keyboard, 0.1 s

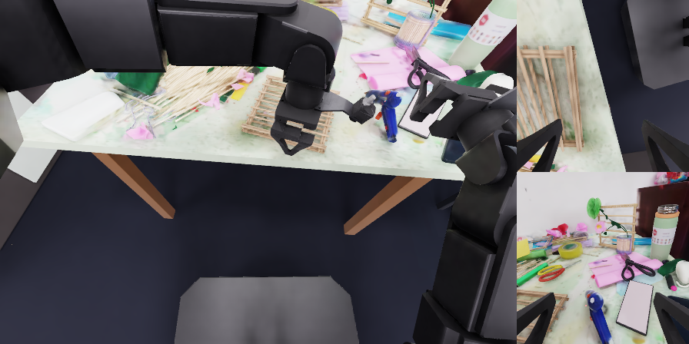R 314 246 296, 14 11 98, 98 10 -15, 99. L 70 341 279, -1 100 0, -33 -1 -95, 81. Base. Camera 433, 0 87 50, 100 0 0

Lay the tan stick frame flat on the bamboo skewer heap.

B 5 0 0.0
